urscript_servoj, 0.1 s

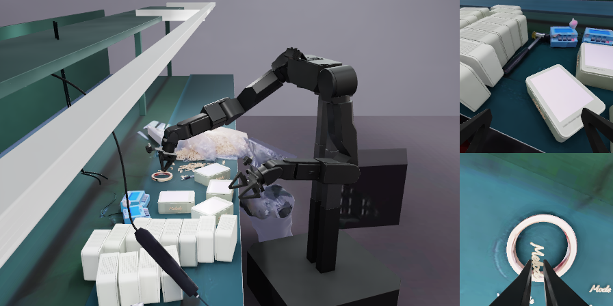R joints -50 19 47 -43 -48 -13 64, 609 -253 47, 26 -1 -97, 2 -100 1, 13. L joints -5 -6 1 104 4 1 -33, 435 241 120, 92 3 -40, 2 -100 -3, 99. Camera 984 1690 840, -32 -88 -34, -94 34 0
servoj([-0.8663, 0.3294, 0.8219, -0.7556, -0.8297, -0.2294, 1.1144]) # right
rq_move(222) # right
servoj([-0.0917, -0.0969, 0.0252, 1.8237, 0.0696, 0.0092, -0.5692]) # left
rq_move(2) # left

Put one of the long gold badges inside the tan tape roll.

servoj([-0.8725, 0.3195, 0.8152, -0.7357, -0.8378, -0.2195, 1.1065]) # right
rq_move(255) # right
servoj([-0.0925, -0.0948, 0.0233, 1.8185, 0.0671, 0.0100, -0.5630]) # left
